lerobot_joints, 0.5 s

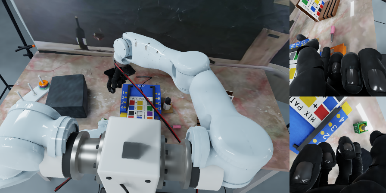R joints -6 -98 -10 -44 13 1 58, 419 140 190, -79 9 -61, -61 -23 75, 23, tips -29 -125 201, -5 -157 188, -7 -127 124, 12 -123 117, 18 -112 91. L joints 88 -53 -32 -122 -80 18 56, 293 -43 122, 68 -74 -1, -1 1 -100, 18, tips -4 133 208, 10 148 195, 4 121 123, 13 120 110, 28 119 94. Camera -191 -32 915, 64 2 -77, 7 -100 3
{"right_j1.pos": -5.7, "right_j2.pos": -97.8, "right_j3.pos": -10.0, "right_j4.pos": -43.5, "right_j5.pos": 12.9, "right_j6.pos": 0.5, "right_j7.pos": 57.8, "right_grip.pos": 24, "right_thumb_x.pos": -28.6, "right_thumb_y.pos": -125.0, "right_thumb_z.pos": 201.4, "right_index_x.pos": -4.9, "right_index_y.pos": -157.3, "right_index_z.pos": 188.1, "right_middle_x.pos": -6.6, "right_middle_y.pos": -127.0, "right_middle_z.pos": 124.3, "right_ring_x.pos": 12.3, "right_ring_y.pos": -123.0, "right_ring_z.pos": 116.8, "right_little_x.pos": 18.4, "right_little_y.pos": -112.1, "right_little_z.pos": 91.3, "left_j1.pos": 87.8, "left_j2.pos": -53.0, "left_j3.pos": -32.1, "left_j4.pos": -122.4, "left_j5.pos": -79.6, "left_j6.pos": 17.8, "left_j7.pos": 55.7, "left_grip.pos": 20, "left_thumb_x.pos": -3.7, "left_thumb_y.pos": 132.8, "left_thumb_z.pos": 207.7, "left_index_x.pos": 9.9, "left_index_y.pos": 148.2, "left_index_z.pos": 195.1, "left_middle_x.pos": 4.2, "left_middle_y.pos": 120.9, "left_middle_z.pos": 123.4, "left_ring_x.pos": 12.7, "left_ring_y.pos": 120.0, "left_ring_z.pos": 110.2, "left_little_x.pos": 28.4, "left_little_y.pos": 118.6, "left_little_z.pos": 94.3}

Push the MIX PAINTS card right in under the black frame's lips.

{"right_j1.pos": -5.7, "right_j2.pos": -97.8, "right_j3.pos": -10.0, "right_j4.pos": -43.5, "right_j5.pos": 12.9, "right_j6.pos": 0.5, "right_j7.pos": 57.8, "right_grip.pos": 27, "right_thumb_x.pos": -28.3, "right_thumb_y.pos": -125.0, "right_thumb_z.pos": 201.4, "right_index_x.pos": -4.8, "right_index_y.pos": -157.1, "right_index_z.pos": 188.0, "right_middle_x.pos": -6.7, "right_middle_y.pos": -127.0, "right_middle_z.pos": 124.3, "right_ring_x.pos": 12.3, "right_ring_y.pos": -123.0, "right_ring_z.pos": 116.8, "right_little_x.pos": 18.4, "right_little_y.pos": -112.1, "right_little_z.pos": 91.2, "left_j1.pos": 82.7, "left_j2.pos": -55.3, "left_j3.pos": -34.9, "left_j4.pos": -117.2, "left_j5.pos": -83.4, "left_j6.pos": 21.3, "left_j7.pos": 53.8, "left_grip.pos": 22, "left_thumb_x.pos": -3.7, "left_thumb_y.pos": 132.8, "left_thumb_z.pos": 207.7, "left_index_x.pos": 9.9, "left_index_y.pos": 148.1, "left_index_z.pos": 195.1, "left_middle_x.pos": 4.2, "left_middle_y.pos": 120.9, "left_middle_z.pos": 123.4, "left_ring_x.pos": 12.6, "left_ring_y.pos": 120.1, "left_ring_z.pos": 110.2, "left_little_x.pos": 28.4, "left_little_y.pos": 118.7, "left_little_z.pos": 94.3}
